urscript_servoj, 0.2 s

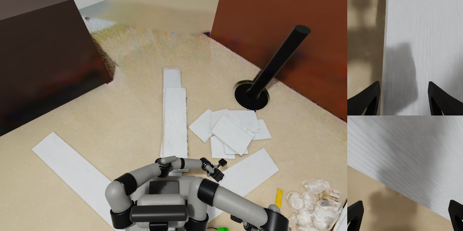R joints -35 117 -108 -102 -4 -24 13, 1 -446 214, 32 9 -94, 87 -42 26, 88. L joints -33 -42 -102 -41 101 33 19, 183 -384 187, -16 -54 -82, -73 -49 47, 50. Camera 34 -36 1331, 49 -3 -87, -2 -100 2
servoj([-0.6061, 2.0369, -1.8815, -1.7807, -0.0769, -0.4109, 0.2315]) # right
rq_move(4) # right
servoj([-0.5835, -0.7330, -1.7772, -0.7138, 1.7713, 0.5828, 0.3360]) # left
rq_move(114) # left

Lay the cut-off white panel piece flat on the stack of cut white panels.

servoj([-0.6197, 2.0225, -1.8917, -1.7751, -0.0658, -0.4027, 0.2399]) # right
rq_move(0) # right
servoj([-0.5906, -0.7549, -1.7942, -0.6933, 1.7840, 0.5730, 0.3361]) # left
